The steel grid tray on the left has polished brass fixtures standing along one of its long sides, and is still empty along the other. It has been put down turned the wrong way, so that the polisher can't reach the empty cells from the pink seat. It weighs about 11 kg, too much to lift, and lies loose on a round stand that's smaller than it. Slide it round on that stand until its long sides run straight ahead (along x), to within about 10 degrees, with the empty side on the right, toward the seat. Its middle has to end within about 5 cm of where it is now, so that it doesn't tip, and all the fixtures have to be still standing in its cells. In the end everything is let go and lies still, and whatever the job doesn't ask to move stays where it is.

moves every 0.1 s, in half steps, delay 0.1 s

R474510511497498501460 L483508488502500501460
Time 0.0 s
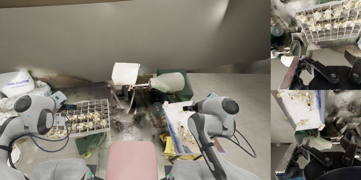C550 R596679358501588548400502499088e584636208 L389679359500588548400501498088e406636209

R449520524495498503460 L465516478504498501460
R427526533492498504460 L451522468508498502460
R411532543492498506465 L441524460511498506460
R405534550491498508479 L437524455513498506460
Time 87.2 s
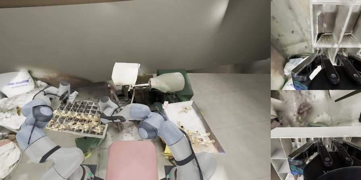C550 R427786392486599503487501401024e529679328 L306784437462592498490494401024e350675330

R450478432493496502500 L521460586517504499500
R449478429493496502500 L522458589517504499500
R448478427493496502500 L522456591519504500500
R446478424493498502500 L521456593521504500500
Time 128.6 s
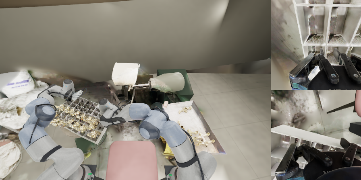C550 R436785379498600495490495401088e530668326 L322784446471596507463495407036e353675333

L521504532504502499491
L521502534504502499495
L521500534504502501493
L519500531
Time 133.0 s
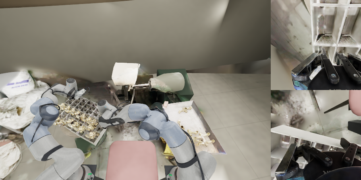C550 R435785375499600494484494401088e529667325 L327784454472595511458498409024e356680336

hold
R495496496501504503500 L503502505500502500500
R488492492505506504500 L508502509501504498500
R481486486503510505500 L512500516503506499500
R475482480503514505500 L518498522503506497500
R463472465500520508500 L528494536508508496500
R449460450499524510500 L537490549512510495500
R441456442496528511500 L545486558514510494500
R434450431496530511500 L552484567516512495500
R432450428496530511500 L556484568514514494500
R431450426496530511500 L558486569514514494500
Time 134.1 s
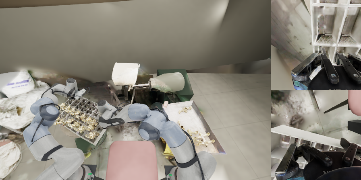C550 R435785375499600494483494402088e529667325 L328784455472595511457498410024e356680336

R432450428496528513500 L559486567514514494500
R500500500500500500500 L500500500500500500500
R500500500 L500500500
hold
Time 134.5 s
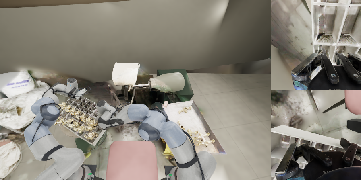C550 R434784373499600493481493402088e529667324 L329783456472595512456498410024e357680337

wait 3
R499502502502496501500 L503504497500502500500
R501506504505492504500 L504508495498504499500
R501508504507494504500 L506512494
R501512504509496505500 L508514494498506499500
R495506496507504504500 L514508502499508497500
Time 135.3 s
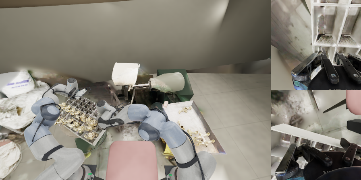C550 R434784373499600494483494402088e529667324 L329785456472595511456498410024e357681337

R487502488506512506500 L517502512501508498500
R481494481506516506500 L521496519503508499500
R473488473504520508500 L525494527505508497500
R463482465503522509500 L533492536508510496500
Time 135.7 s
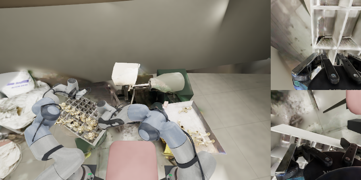C550 R434785373499600494481494402088e529666324 L330786455473596511455497411024e357681337

R453474456501522511500 L541490544510510495500
R447470448500524513500 L549488551513510493500
R440464439498528512500 L555486559514512494500
R436464431498530512500 L564486564515514492500
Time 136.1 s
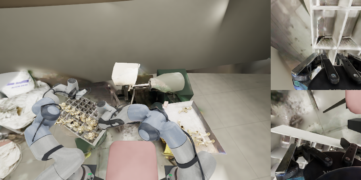C550 R434785373499600494480494402088e529666324 L330786455473596511455497411024e357681337

R432462424498532512500 L571486567515518492500
R428462421498532514500 L575488568515520492500
R427462420498532514500 L576488566515520492500
R500500500500500500500 L500500500500500500500
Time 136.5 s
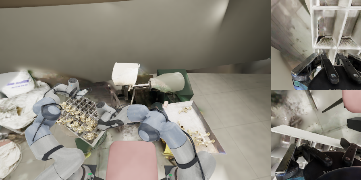C550 R434785371499600494477494403088e528665323 L332785457473596512451497413024e358682337

R500500500 L500500500500500500500
hold
hold
hold
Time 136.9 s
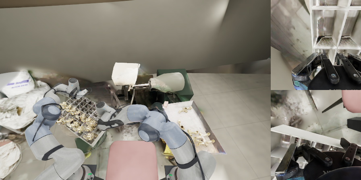C550 R434784371499600494478494403088e528665323 L333785457473596512451497413024e358682337

hold
R493496496499506502500 L505498506
R487490489499512502500 L512498510503502499500
R481486486497518503500 L516496516
R477482480497522503500 L519496519505504497500
R476482482497524503500 L521496519505504497500
R474482481496526505500 L521496519505504497500
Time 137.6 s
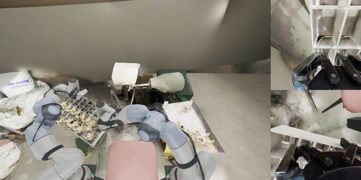C550 R434784371499600494477494403088e528665323 L333785457473595512451497413024e358682337

R474480481496528505500 L521496521505506497500
R474480481496530505500 L521496521505506497500
R474480481496532505500 L522496522505506497500
R475480480496532505500 L522496522505506497500
R465474470496532507500 L530494530508506496500
R456466461494532506500 L539490537510508495500
R450462453493532508500 L544490545512508495500
R443456447493532510500 L549488551513508493500
R439454441493532510500 L552488554515508492500
R436452438491532510500 L555486557515510492500
R434452435491532510500 L559488558515510492500
R500500500500500500500 L500500500500500500500
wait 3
R492494491499506502500 L508498509503502499500
R486490483497512501500 L514496515
R479484474497518503500 L522494522505506497500
R473480466497524503500 L530492530508506496500
R466476456494530505500 L536490539510508495500
R459470445492536506500 L544488545512508495500
R456468440490540505500 L547488550513510493500
R451466434489544507500 L552486554514510494500
R450466434489544507500 L554486555514510494500
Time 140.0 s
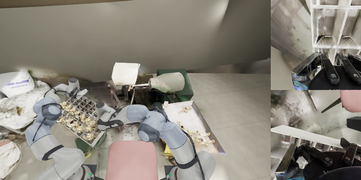C550 R433784370499600493475493403088e528665323 L333785458473595513450497413024e358682338

R450466434489544507500 L554488555513512493500
R451466436491542508500 L553488552513512493500
R451466436491542508500 L551490550513512493500
R500500500500500500500 L500500500500500500500
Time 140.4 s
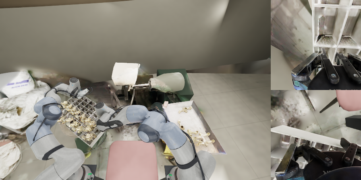C550 R433784368499600492473492404088e527665322 L335785459473595513449498414024e359682338

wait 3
R492494491499506502500 L508498507503502499500
R484488484499512502500 L516496516503504499500
R474482475499518504500 L522494522505508497500
R467476466498524506500 L531492529506510495500
R461472458496528505500 L537490535508510496500
R455468450494534506500 L542490540510510495500
R452466447494536506500 L547488544510510495500
R449464442493538508500 L550488549513510493500
R446464439493540508500 L551488550511512493500
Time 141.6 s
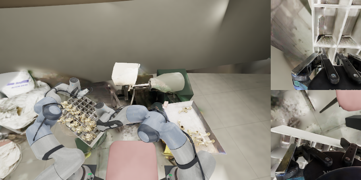C550 R433784368499600492472492404088e527665322 L335784459473595514449498414024e359682338

R446464439493540508500 L554490548511514493500
R446464439493540508500 L556490549511514493500
R500500500500500500500 L500500500500500500500
hold
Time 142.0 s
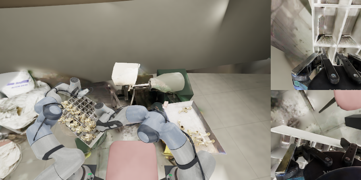C550 R432784367500600492471492405088e527665322 L336784460473595514447498415024e359682339

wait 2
R487492489499506502500 L512498510503504499500
R476484478499512504500 L521494519505506497500
R463478465498518506500 L533492529506508495500
R452470451498524508500 L544490541508510494500
R443466440495528509500 L554488548511512493500
R434462429494532511500 L564488556513514492500
R429462419494534511500 L576488559513518492500
R425460413494536511500 L583488562513522492500
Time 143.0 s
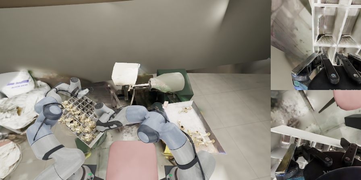C550 R432784366500600492469492405088e527665321 L337784460473595514446498416024e360682339

R421460410494536511500 L588490561513524492500
R500500500500500500500 L500500500500500500500
R500500500 L500500500500500500500
R505500510 L489500496
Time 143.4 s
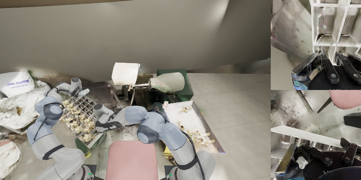C550 R431784364500600491467492406088e526665321 L339784461474595515443497418024e360682339

R505500510 L489500496
R505500510 L490500497
R506502508 L493502496
R506502508 L497502497
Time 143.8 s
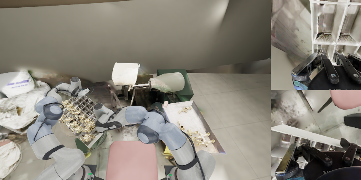C550 R431784364500600491468492405088e526665321 L338783461473595515444498417024e360682339

R506502508 L497502497
R506502508 L497502497
R509500511501496503500 L498506493
R510500514503490503500 L499508489498504499500
R510492516505484506500 L503510490498506499500
R510486514505482506500 L505512491498508499500
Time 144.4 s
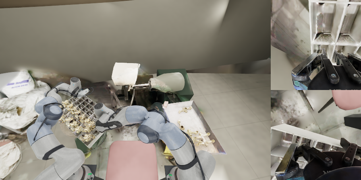C550 R431784366499600492471492405088e527665321 L337784461474595515444497417024e360682339

R512472510506482506500 L507510492498508499500
R513456511506482506500 L507508492498508499500
R516448509509484505500 L506504494498506499500
R518440508510488503500 L506500495
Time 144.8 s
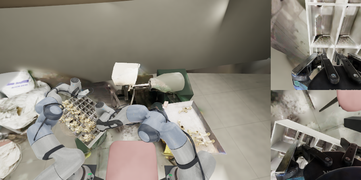C550 R431782367497600491480491402088e528664322 L338786460474596514443497418024e360683339

R524436512508492500500 L504500495
R535440509507494498500 L504498495
R547456511504496495500 L504498495
R558470516502496494500 L504498495
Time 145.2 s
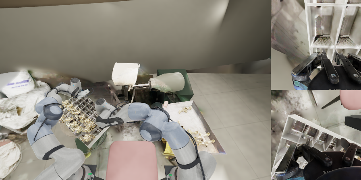C550 R430773372493600495482494402088e530660322 L338786460474596514442496419024e360683339

R563484520500496492500 L504498495
R565494520500496494500 L503498497
R560508517500496494500 L503496499
R553518511500496494500 L503494499
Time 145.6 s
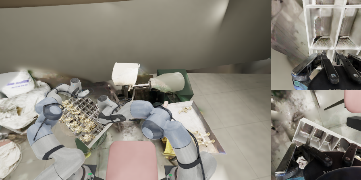C550 R435771378494600495483494402088e533658324 L338787460475596514441496419024e359683339

R540528498500496494500 L501494498
R527538488502498494500 L501494498
R518546483 L501494498
R514554483 L500496500
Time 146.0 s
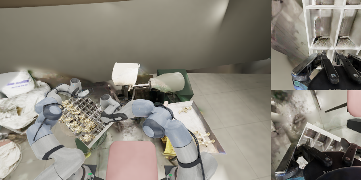C550 R440774380495600494483493402088e534659325 L338786459475596514441496419024e359682338

R511556487
R509556490505498497500
R509552492505498497500
R508544494506496495500
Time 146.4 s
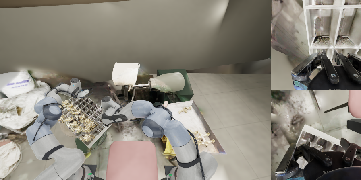C550 R440780379495600492483492402088e534661326 L338786460475596514441496419024e359682338

R508536496506496495500
R504528499508496496500
R504520501508496496500
R503516503508496496500
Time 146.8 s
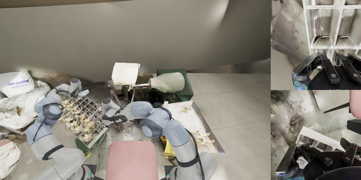C550 R440784378495600492483491402088e533663327 L338786459475596514441496419024e359682338

R500514500508504496500
R499512497508510496500
R495512494506516495500
R495512490506520495500
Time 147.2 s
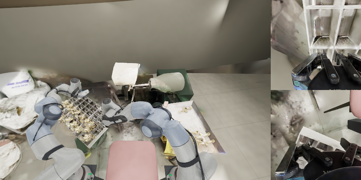C550 R440785378495600492481491402088e533663326 L338786459475596514441496419024e359682338

R495512490506520495500
R495510490506520495500
R497510491504518495500
R499508491504516495500 L501502503
